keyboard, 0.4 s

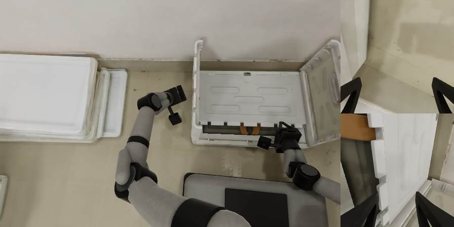R 382 863 210, 4 58 81, 4 -81 58, 46. L -57 866 360, 19 88 43, -92 32 -24, 89. Camera 969, -7 95 31, 100 8 0

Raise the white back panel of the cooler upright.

R> d3 f26 w18
